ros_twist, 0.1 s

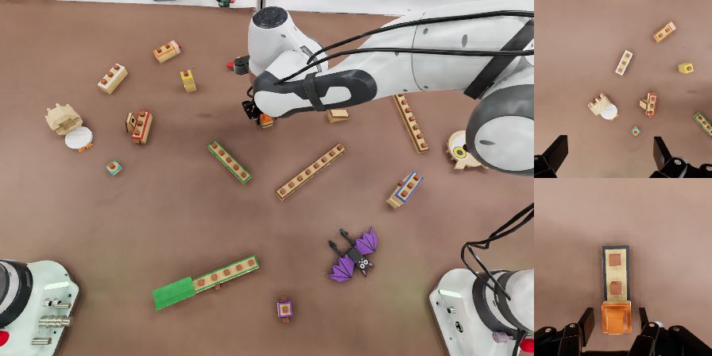R 504 -13 31, 0 0 -100, 39 -92 0, 53. L 575 508 481, -5 -2 -100, 1 -100 2, 90. Camera 5 1 790, 37 -2 -93, 2 -100 3

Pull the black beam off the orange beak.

right_twist: {linear: {x: 0.000, y: 0.000, z: 0.000}, angular: {x: 0.00, y: 0.00, z: 0.00}}
right_gripper: {position: 0.050}
left_twist: {linear: {x: 0.000, y: 0.000, z: 0.000}, angular: {x: 0.00, y: 0.00, z: 0.00}}
left_gripper: {position: 0.090}
